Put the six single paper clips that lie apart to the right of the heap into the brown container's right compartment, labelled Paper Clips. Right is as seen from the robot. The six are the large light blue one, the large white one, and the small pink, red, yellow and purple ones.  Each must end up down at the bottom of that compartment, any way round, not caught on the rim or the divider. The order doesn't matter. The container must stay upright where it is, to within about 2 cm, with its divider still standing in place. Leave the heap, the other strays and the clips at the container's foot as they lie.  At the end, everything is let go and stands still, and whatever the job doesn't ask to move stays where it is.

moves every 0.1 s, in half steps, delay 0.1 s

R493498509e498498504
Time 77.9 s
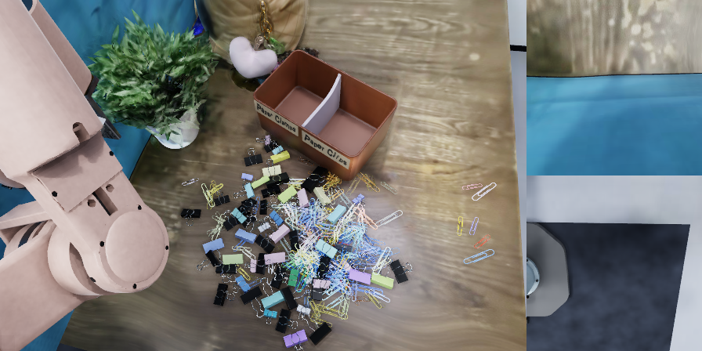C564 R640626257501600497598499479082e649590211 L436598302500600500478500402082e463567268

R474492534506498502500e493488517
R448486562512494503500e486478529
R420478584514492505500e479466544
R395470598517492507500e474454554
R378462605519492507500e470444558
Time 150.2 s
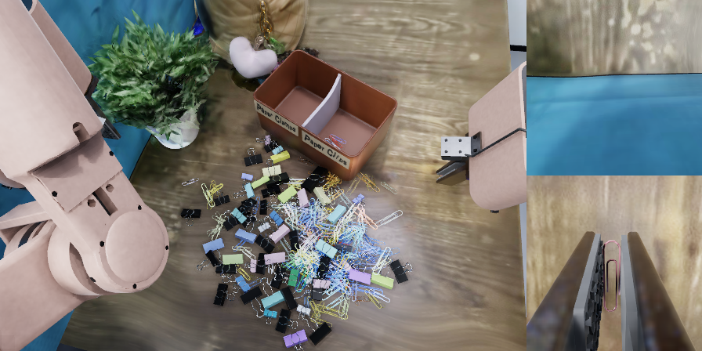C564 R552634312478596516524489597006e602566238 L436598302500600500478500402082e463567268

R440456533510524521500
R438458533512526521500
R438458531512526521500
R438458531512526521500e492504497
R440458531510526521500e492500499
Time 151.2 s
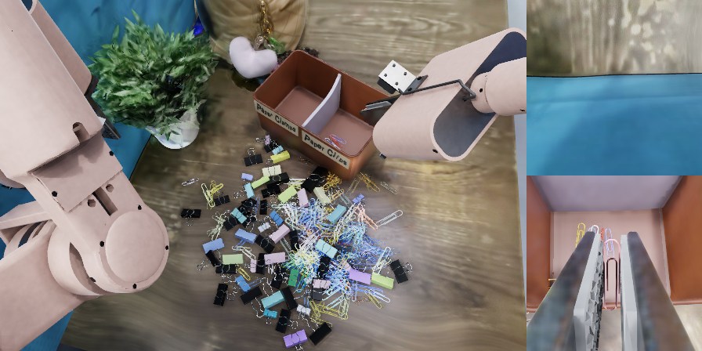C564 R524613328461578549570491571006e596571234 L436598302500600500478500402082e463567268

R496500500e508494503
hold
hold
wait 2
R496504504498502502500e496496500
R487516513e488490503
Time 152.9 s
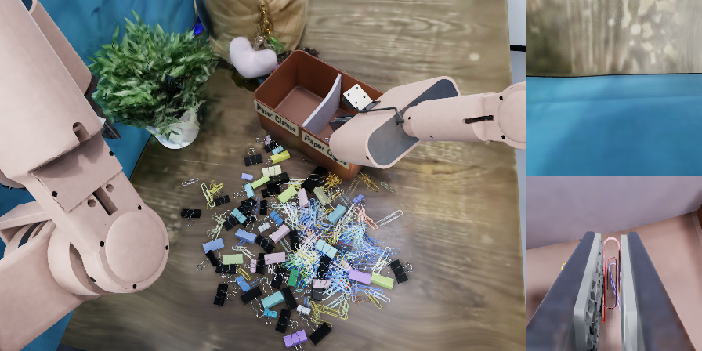C564 R516637337461577550579500561006e584562235 L436598302500600500478500402082e463567268

hold
hold
hold
R500500500500502500514
R500500500500502500514
R500500500500500500505
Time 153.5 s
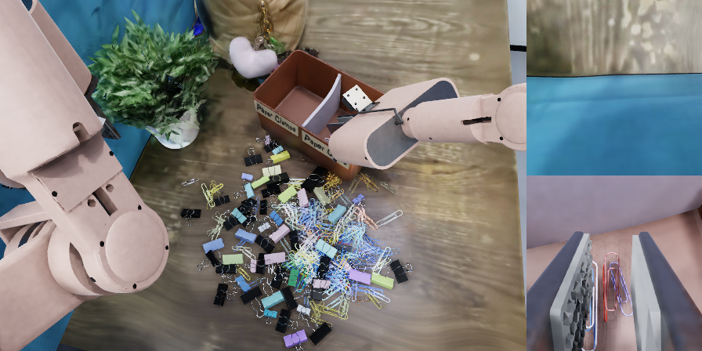C564 R516637337461577550579500561019e584562235 L436598302500600500478500402082e463567268

hold
hold
hold
R505480492
R511462483
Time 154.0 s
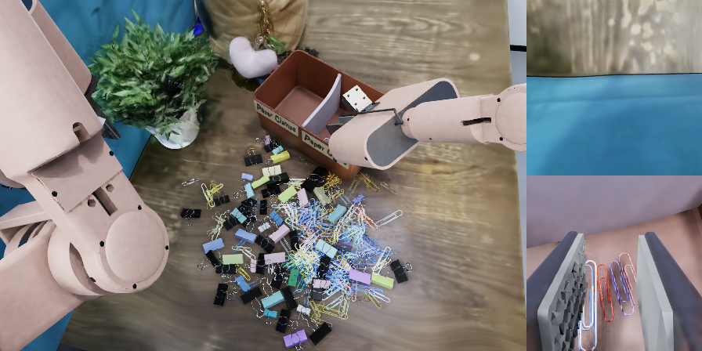C564 R516635336461577550580501560019e587563236 L436598302500600500478500402082e463567268

R522438472
R531422464
R537420455
R534418451
R533432455
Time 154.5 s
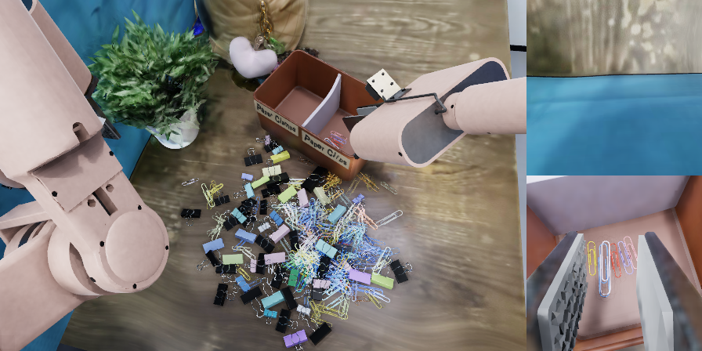C564 R523615326461578550580501561019e602568236 L436598302500600500478500402082e463567268

R527442462
R515468481e529486506
R506492498e514488505
hold
hold
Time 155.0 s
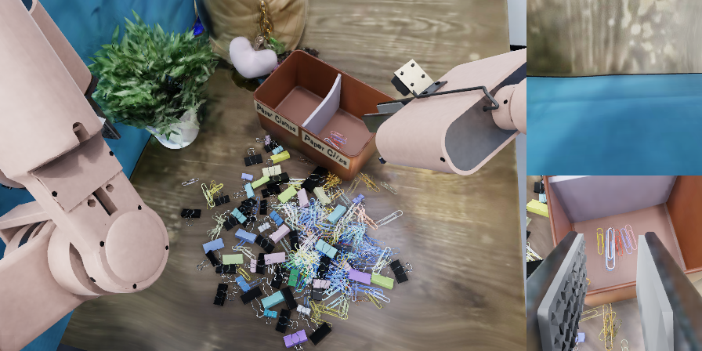C564 R526608321461577550579499561019e609567237 L436598302500600500478500402082e463567268

hold
hold
hold
hold
hold
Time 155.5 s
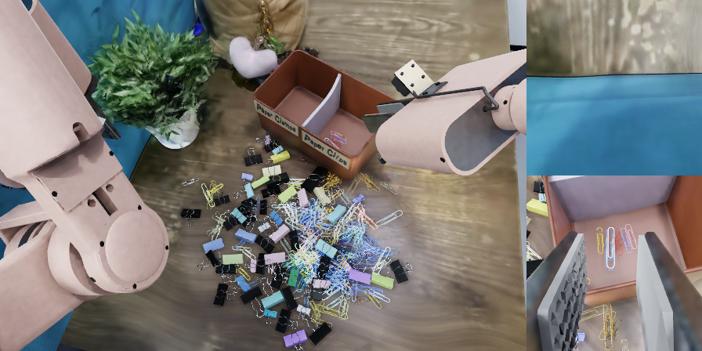C564 R526608321461577550579500561019e609567237 L436598302500600500478500402082e463567268

hold
hold
hold
hold
hold
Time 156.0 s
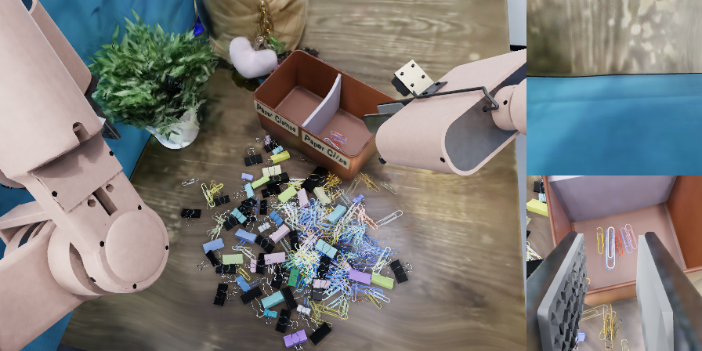C564 R526608321461577550579500561019e609567237 L436598302500600500478500402082e463567268

hold
hold
hold
hold
hold
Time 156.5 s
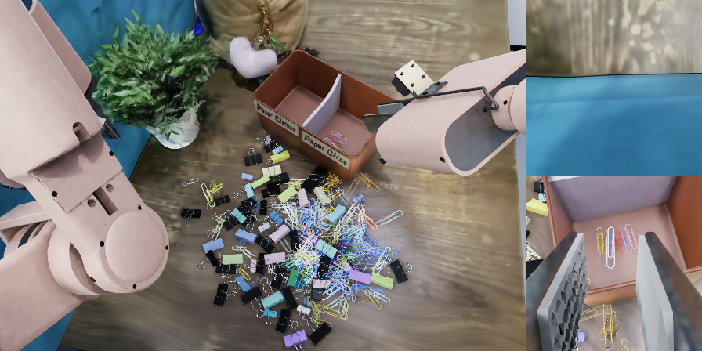C564 R526608321461577550579500561019e609567237 L436598302500600500478500402082e463567268

done
